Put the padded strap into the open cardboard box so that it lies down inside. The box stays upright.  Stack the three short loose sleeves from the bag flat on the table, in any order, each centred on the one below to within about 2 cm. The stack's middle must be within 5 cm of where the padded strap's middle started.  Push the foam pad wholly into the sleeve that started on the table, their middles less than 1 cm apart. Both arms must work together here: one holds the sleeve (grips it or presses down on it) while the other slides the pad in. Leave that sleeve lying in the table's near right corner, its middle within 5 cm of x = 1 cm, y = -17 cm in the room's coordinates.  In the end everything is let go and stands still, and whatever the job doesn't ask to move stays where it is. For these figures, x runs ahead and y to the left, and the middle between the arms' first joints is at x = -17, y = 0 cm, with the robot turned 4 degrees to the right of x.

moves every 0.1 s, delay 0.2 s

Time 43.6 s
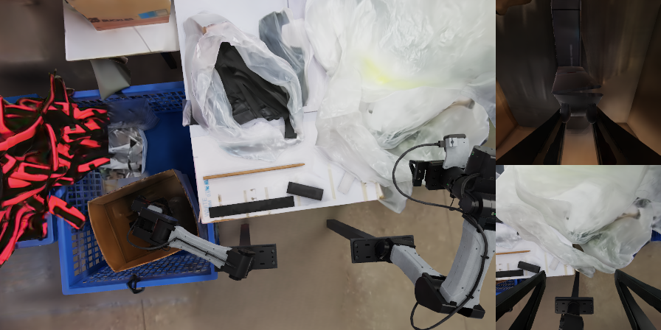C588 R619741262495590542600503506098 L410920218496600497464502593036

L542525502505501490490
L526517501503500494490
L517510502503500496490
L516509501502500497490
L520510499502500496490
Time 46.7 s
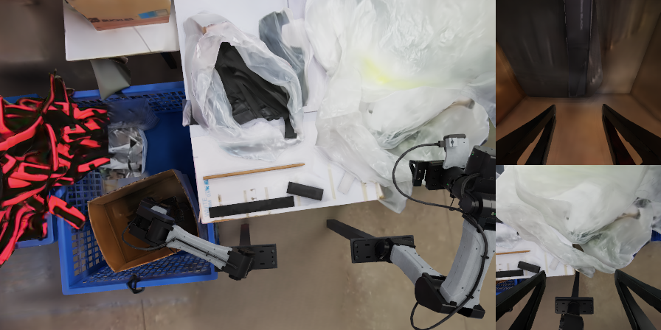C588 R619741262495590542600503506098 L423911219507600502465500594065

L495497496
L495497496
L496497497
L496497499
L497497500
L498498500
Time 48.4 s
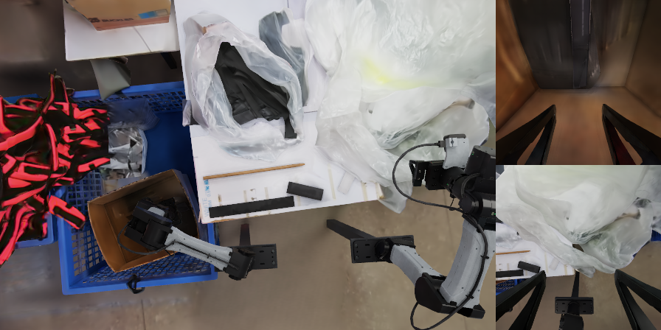C588 R619741262495590542600503506098 L422895218504600500470502595065

L501437500500526501500
L502437500500528501500
L502438501500529501500
L501438502500530501500
L503439503500530501500
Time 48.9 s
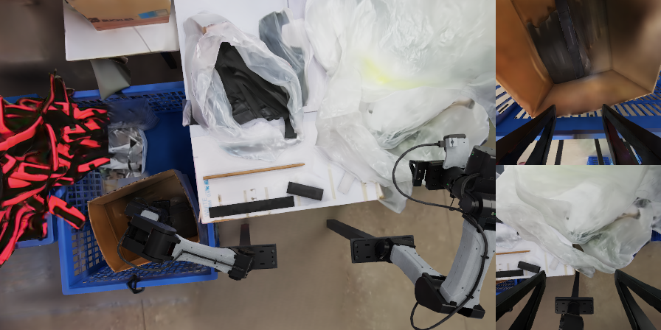C588 R619741262495590542600503506098 L421866218502600499498501600065

L504440504500530500500
L506441506501530500500
L507442508501531501500
L508443509501531501500
L509443510501531501500
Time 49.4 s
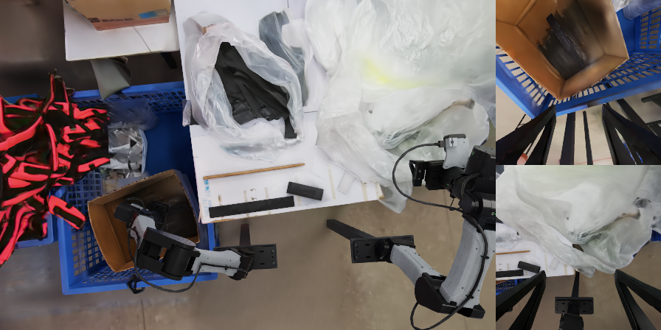C588 R619741262495590542600503506098 L422838218502600499532500595065

L507443510501531501500
L503441511502531502500
L498439514502531503500
L498438515503531503500
L501445518503531504500
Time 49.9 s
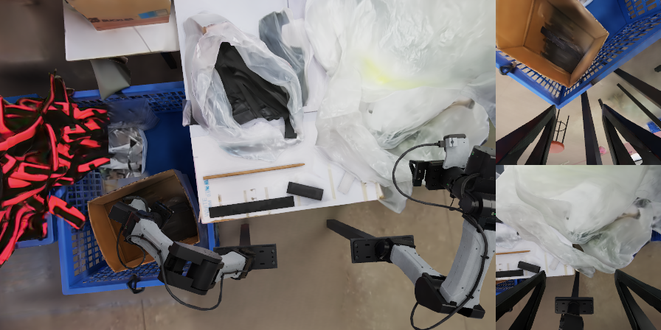C588 R619741262495590542600503506098 L428813219505600497563499578065

L505451520503530504500
L513462526502530504500
L517469530501530504500
L522478533501529503500
L523483534501527503500
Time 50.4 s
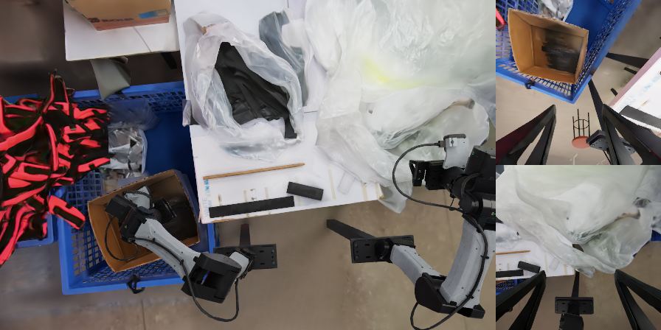C588 R619741262495590542600503506098 L434793225501600497587500549065

L516488526501519503500
L518489525501519503500
L522489527500520503500
L519492523500517502500
L520492525500518501500
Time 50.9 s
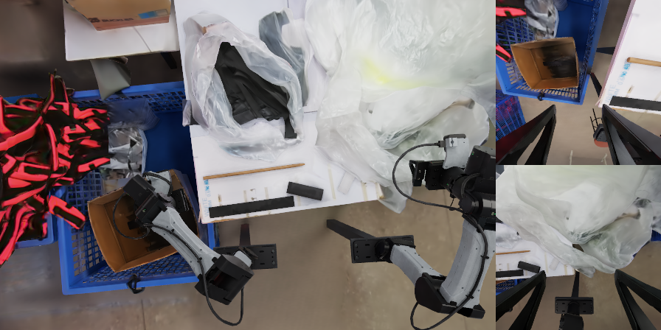C588 R619741262495590542600503506098 L444788235496600498598504521065

L522491526500519502500
L519491525501517502500
L520488527502518502500
L522486529501519503500
L518488526501517502500
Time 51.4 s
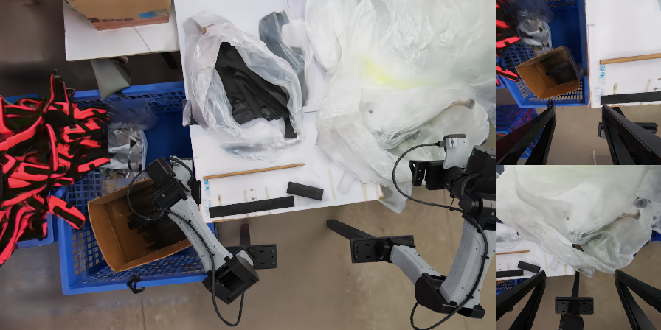C588 R619741262495590542600503506098 L454786242494600498600506498065

L520488528501518502500
L522488529501519503500
L519491527501517502500
L521492527500517501500
L523492529499519502500
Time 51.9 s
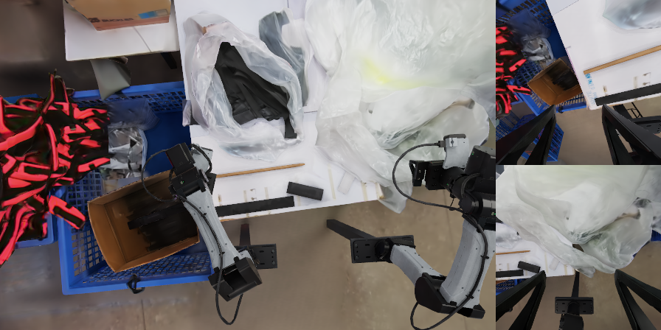C588 R619741262495590542600503506098 L464781252490599501596510473065

L520495527499517501500
L522498528498518501500
L524499530498520501500
L521500527498517501500
L521503530499518501500
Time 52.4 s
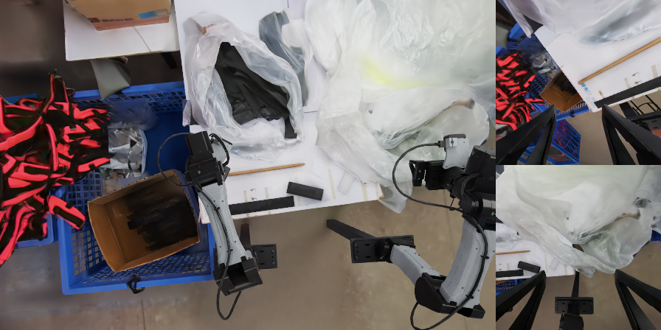C588 R619741262495590542600503506098 L473777260487599504587513452065

L522506534499519502500
L520507530498517501500
L520511534499518501500
L520514538501519501500
L520515537501517501500
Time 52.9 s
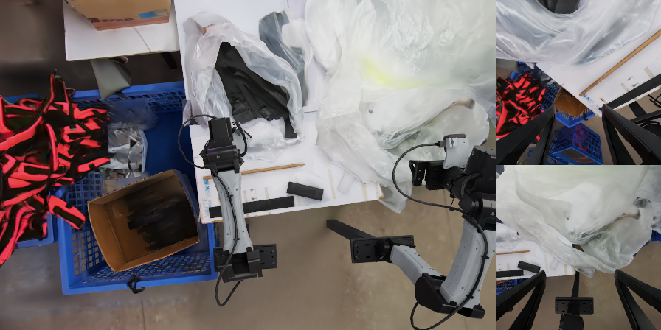C588 R619741262495590542600503506098 L481776269486599506574515435065

L521517537501518501500
L521518540502519502500
L520517538501518502500
L521519538500519502500
L522520541501520502500
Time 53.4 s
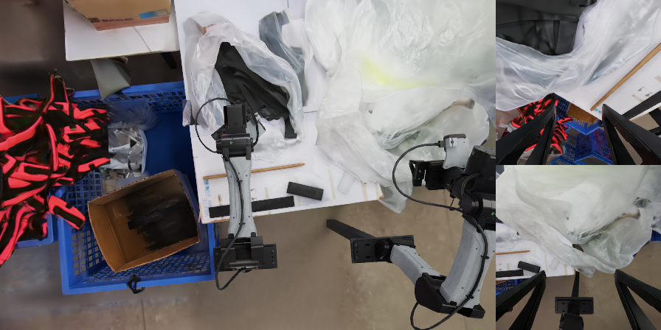C588 R619741262495590542600503506098 L489781281485598514557519420065

L521519538502519501500
L522520536501519501500
L521519535501519501500
L521519535501518501500
L518518526500514501500
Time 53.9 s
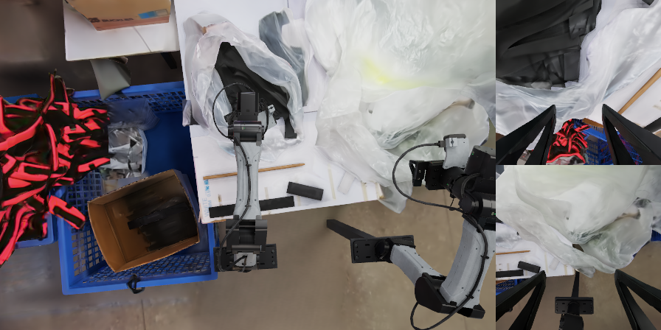C588 R619741262495590542600503506098 L496785293486597520538524411065

L516516523500512500500
L515515522500510500500
L514514522500510500500
L514515519500509500500
L513515517500508500500
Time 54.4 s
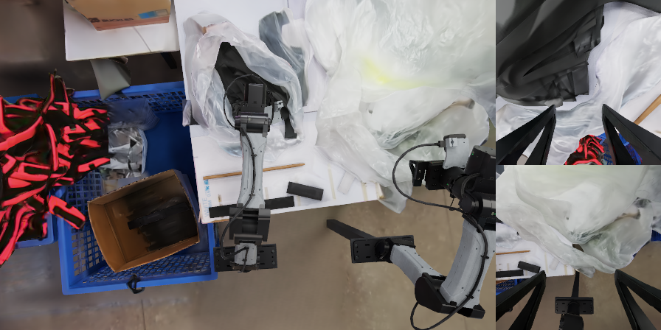C588 R619741262495590542600503506098 L500788300487596523525526407065

L512514516500506499500
L512514516500506499500
L512514516500506499500
L512514515500506499500
L511513513499505499500
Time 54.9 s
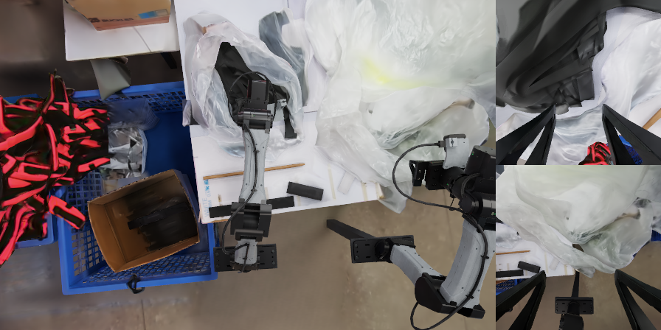C588 R619741262495590542600503506098 L501789303487596525519527406065

L510513511499504499500
L509513510499503499500
L509513508499503499500
L509513508499503499500
L509513508499502498500
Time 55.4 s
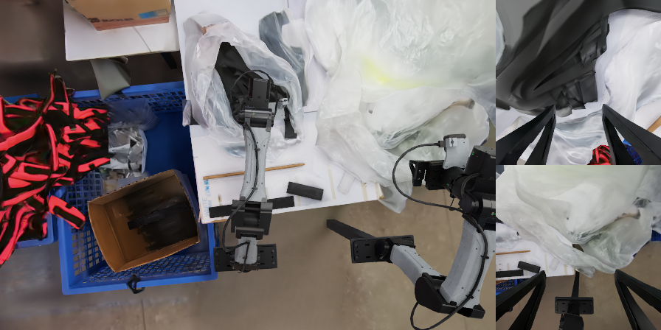C588 R619741262495590542600503506098 L502789304488596526517528405065

L508511506
L505506504
L504500503
L503499502
L502500501
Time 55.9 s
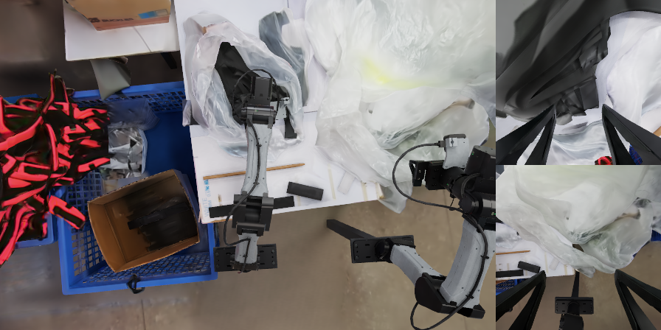C588 R619741262495590542600503506098 L504793306488596525516527405065

hold
hold
hold
hold
L503508496500496499485
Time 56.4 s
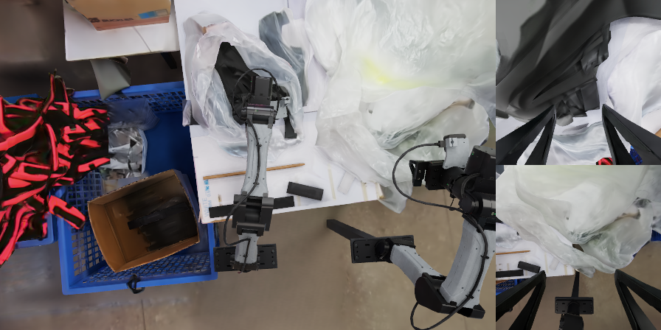C588 R619741262495590542600503506098 L504792306490596525516527405065

L505515493500492498485
L507523488499489497493
L505523485498488497500
L503518487499488498500
L502513488500489498500
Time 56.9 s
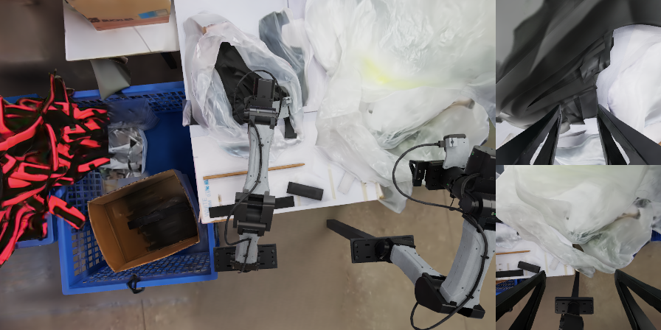C588 R619741262495590542600503506098 L507798306490596526521528406051

L501510489500490498500
L499507490499492499500
L497505493500494500500
L496506495500496500500
L496508494499497501500
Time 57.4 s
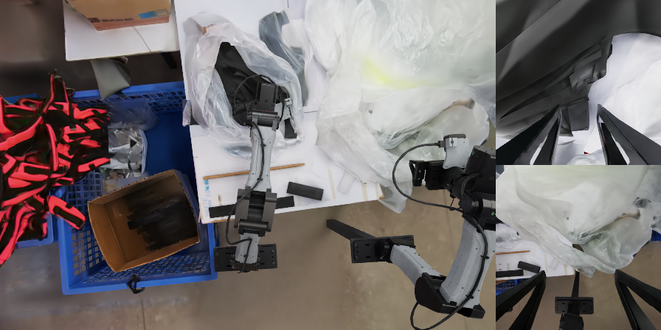C588 R619741262495590542600503506098 L508803305490596526530528409051

L496508494498497501500
L496507493498497501500
L496507492498497501500
L496507492498497501500
L496507492497497501500
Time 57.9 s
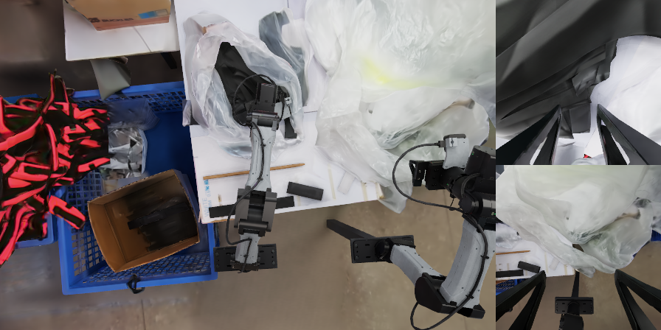C588 R619741262495590542600503506098 L508804306491596527531529409051

L496507492498497501500
L496505494498498501500
L497503495
L497499499
L498499499
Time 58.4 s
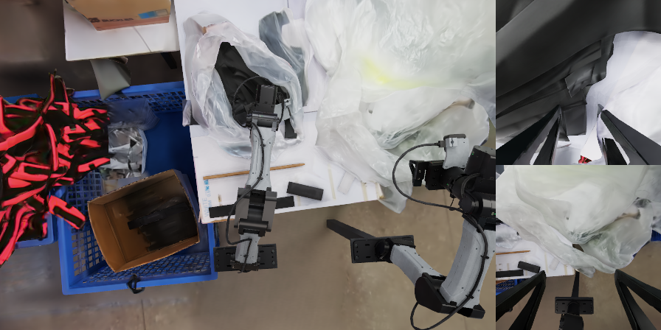C588 R619741262495590542600503506098 L508806304490596525532527409051

L498499499
L498499499
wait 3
L497500499
L495502499
L495504500
L496506502
L496504503
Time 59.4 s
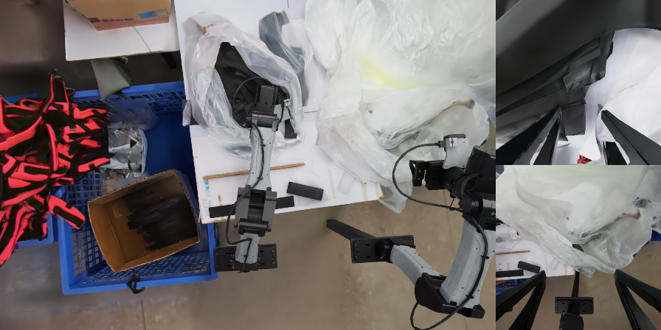C588 R619741262495590542600503506098 L508806303490597524532526409051

L496506504
L496508504
L496507504
L496508503
L496507502
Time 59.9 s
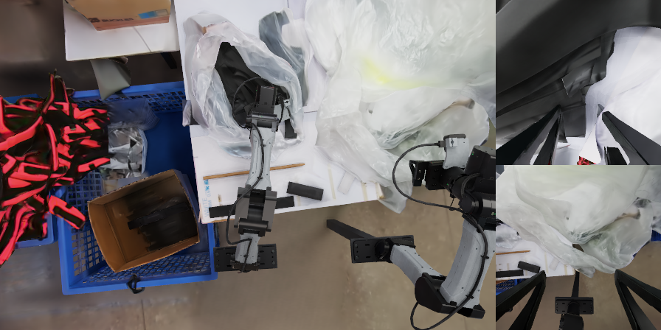C588 R619741262495590542600503506098 L507807303490596525532527409051

L496507502
L496506503
L496506503
L497505502
L499502501
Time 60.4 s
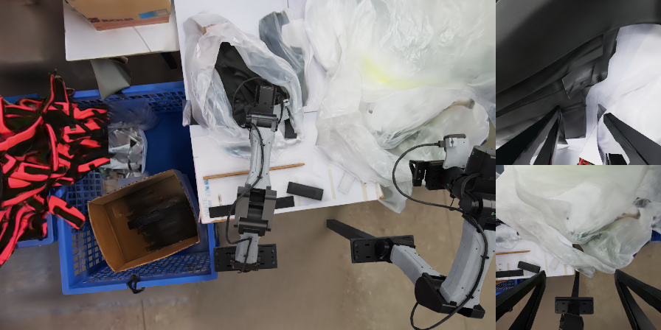C588 R619741262495590542600503506098 L507808304490596525533527409051

hold
hold
hold
hold
L500500501500500500495
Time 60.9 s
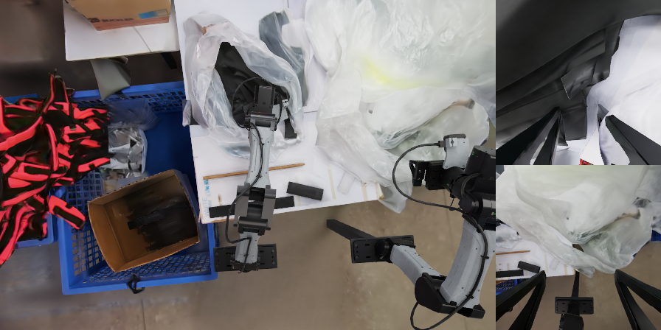C588 R619741262495590542600503506098 L506808304490596525532527409051

L500499500500499500495
L500500499500500500495
L500500499500500500495
L501500498499500500495
L501500497499500500495
L501500497499500500495
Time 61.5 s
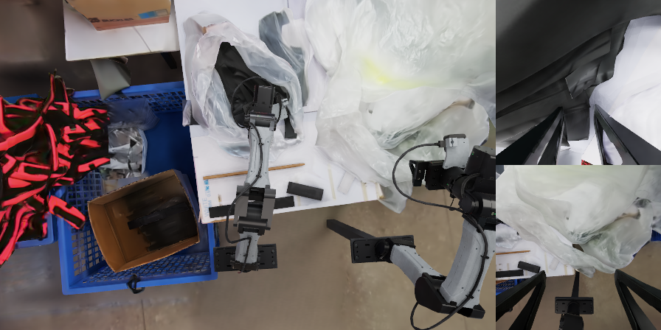C588 R619741262495590542600503506098 L506808305490596526532528410041

L501500497499500500495
L501497496499500500495
L502494496499500500495
L502484493499500500495
L503473491499500500495
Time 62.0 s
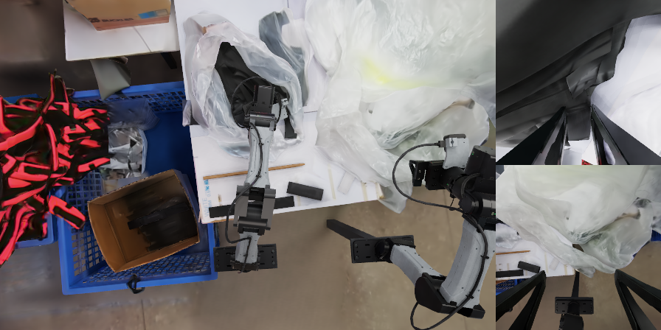C588 R619741262495590542600503506098 L506808305489596526532528410034

L504457487500501499495
L504439491504502499507
L502429488508503498500
L500430483509504497500
L498449472506505496500
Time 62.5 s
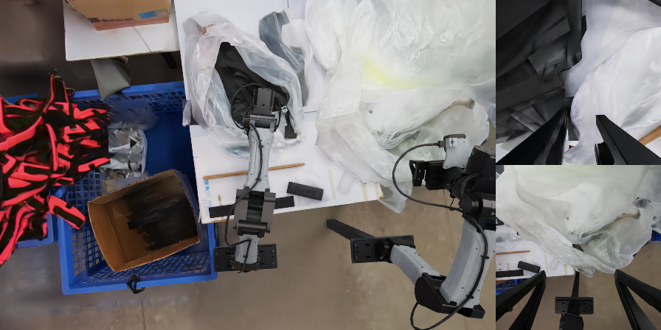C588 R619741262495590542600503506098 L505802294488598514531517407034

L496472463501506496500
L495486460498506496500
L496490460498506496500
L496488461499506496500
L495486460500506496500
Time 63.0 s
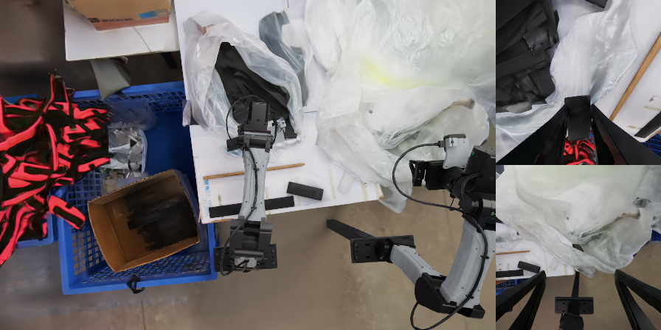C588 R619741262495590542600503506098 L502793279491599511527513405034

L498486475502505496500
L498490474502505496500
L498494470501505496500
L496496465500506496500
L496499468500506496500
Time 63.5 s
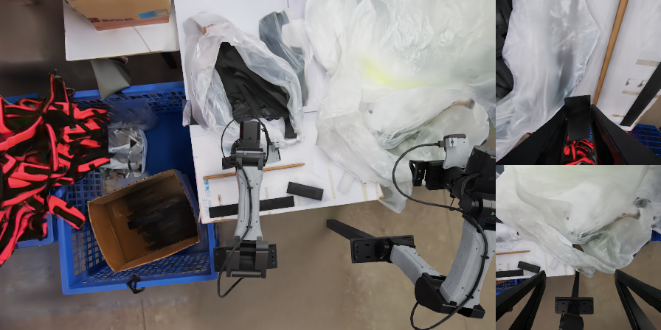C588 R619741262495590542600503506098 L498794264493600505523506403034

L496504468500506496500
L498506473500506496500
L498508478502506496500
L499508484503505496500
L499508485503505497500
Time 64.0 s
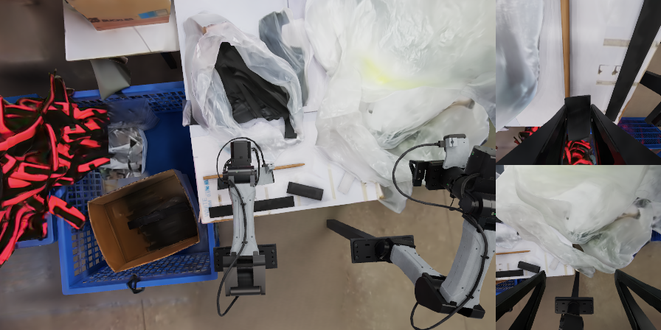C588 R619741262495590542600503506098 L494799249496600498518498402034

L500504492504504497500
L501503496504503498500
L501502500505502498500
L502502500505502498500
L501501501505502498500
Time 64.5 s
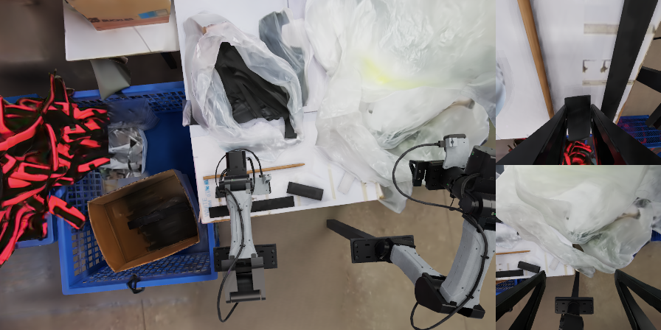C588 R619741262495590542600503506098 L493805242497600495514495401034

L502500502505501498500
L502498504505501498500
L502499505505501498500
L502500506505501498500
L502500505505501498500
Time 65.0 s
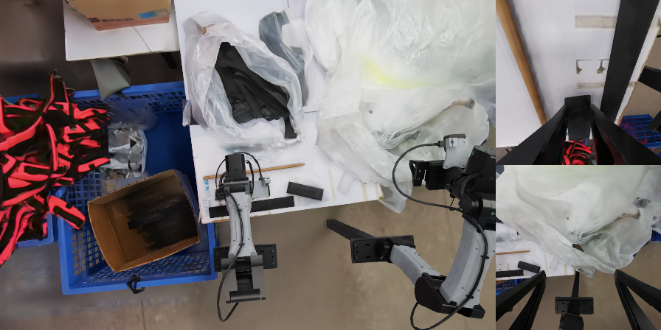C588 R619741262495590542600503506098 L493808241497600494513495401034

L503498505504500498500
L503497505504500498500
L503496506504500498500
L503496506504500498500
L503496506504500498500
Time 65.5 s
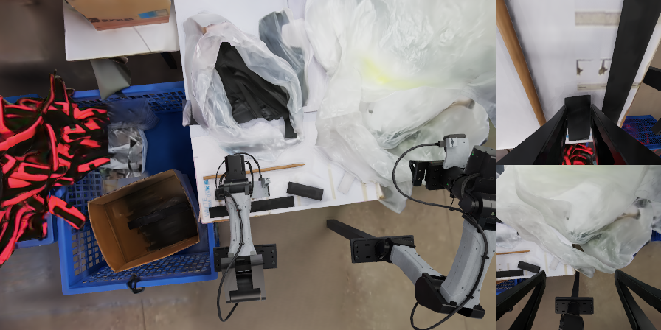C588 R619741262495590542600503506098 L492809241497600495513495401034

L502496505504500498500
L502496504503500499500
L501496502
L500498501
hold
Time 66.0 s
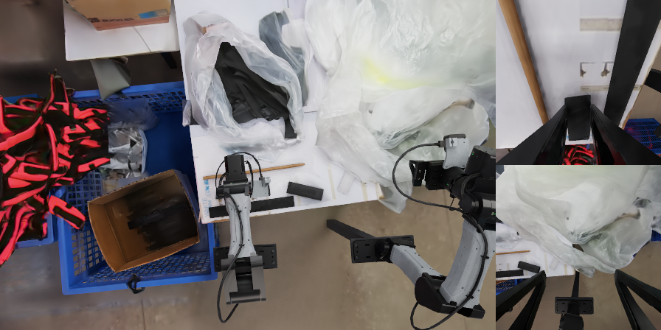C588 R619741262495590542600503506098 L493808242499600498513498401034

hold
hold
L499502500
L499505500
L499506500
L498508498
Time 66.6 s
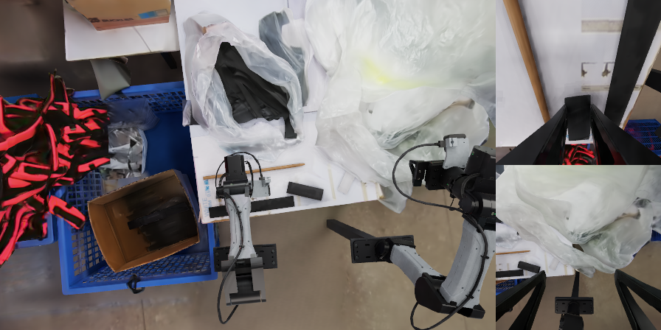C588 R619741262495590542600503506098 L493809242499600499513499401034

L497510498
L498510497
L499508497
L500507496
L499506496
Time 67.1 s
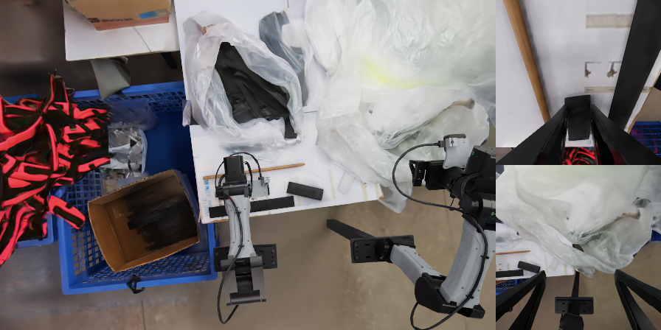C588 R619741262495590542600503506098 L493810243499600501513501401034

L499506496
L500506497
L500505497
L500503498
hold
hold
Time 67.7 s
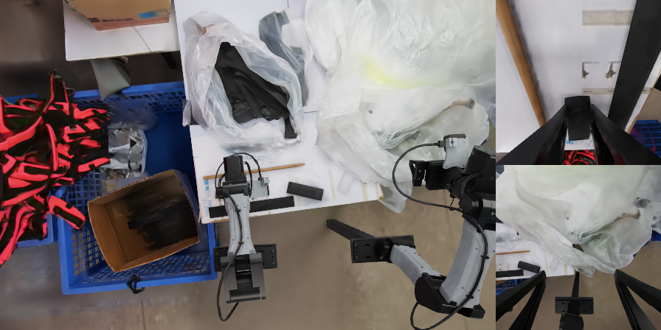C588 R619741262495590542600503506098 L493811242499600499513499401034

L500500500500500500522
L500500500500500500522
L500500500500500500512
hold
hold
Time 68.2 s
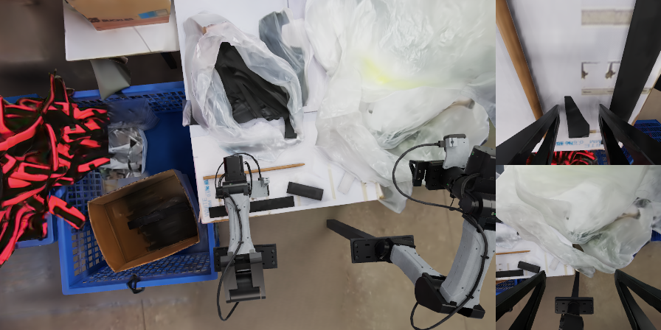C588 R619741262495590542600503506098 L493812242499600498513499401055

hold
L500499500
L499498500
L500491501
L500484501
L501471509
L501459520504500500500
L504451536507500501500
L507450543506500501500
L508459547506499501500
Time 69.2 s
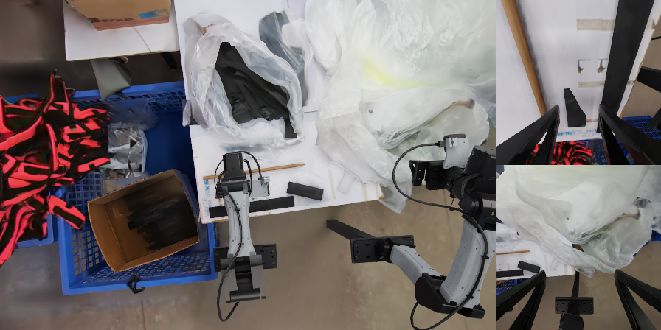C588 R619741262495590542600503506098 L492803244500600495513495401055

L508471546504497501500
L507478539503496500500
L505482540504494501500
L503484543505493501500
L502487543505493501500
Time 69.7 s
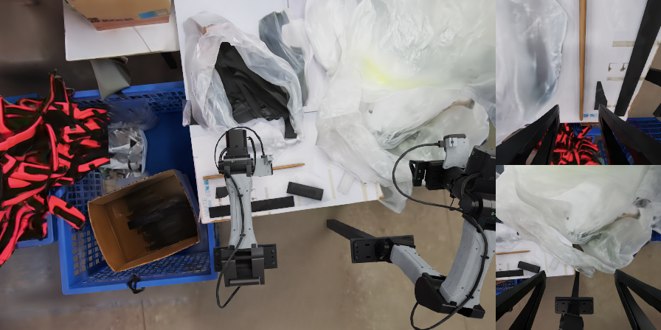C588 R619741262495590542600503506098 L494792261499600500514501401055

L501489543505492501500
L501490543506492502500
L501490544506492502500
L501493544507491502500
L501495545507490502500
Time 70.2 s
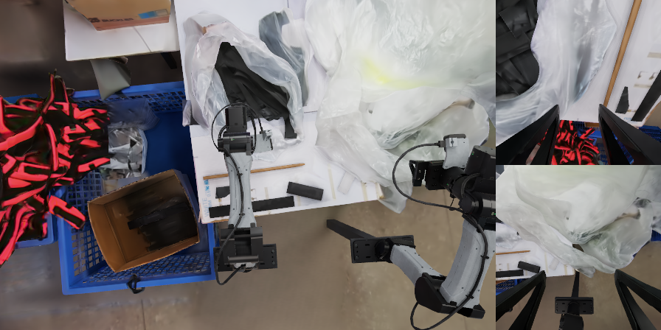C588 R619741262495590542600503506098 L494790279499600507523507403055

L502496540506490503500
L504499543508488503500
L506502545510487503500
L506502540509488503500
L506506533508488503500
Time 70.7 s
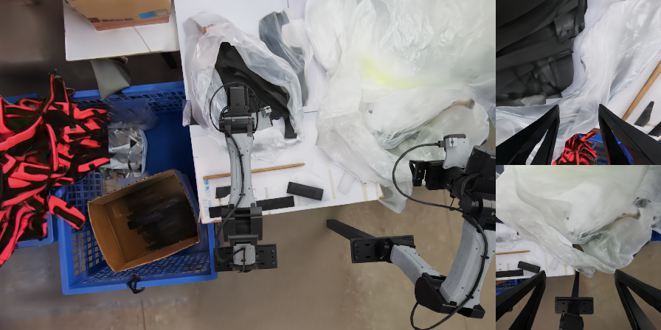C588 R619741262495590542600503506098 L494791296496599515534516407055

L505506530508489503500
L505506527507491503500
L505503521505493502500
L504503518504494502500
L504502516504495502500
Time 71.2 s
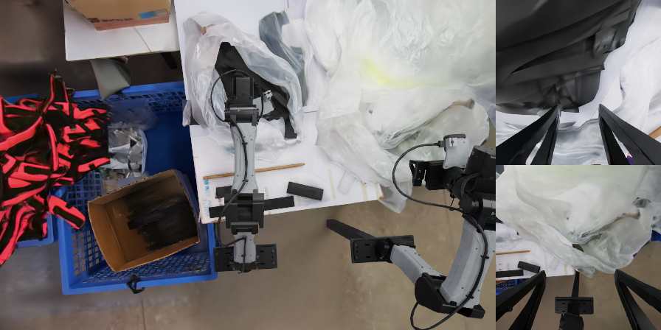C588 R619741262495590542600503506098 L495797305493598521543522413055

L504502515504496502500
L504502513504497502500
L504501513504498502500
L504499510503498502500
L504502508
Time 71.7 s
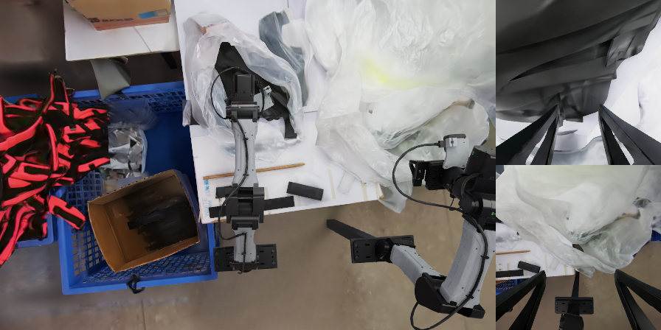C588 R619741262495590542600503506098 L495800309492597523546525415055

L504503508
L505502508
L505501506
L505499505
L505498505
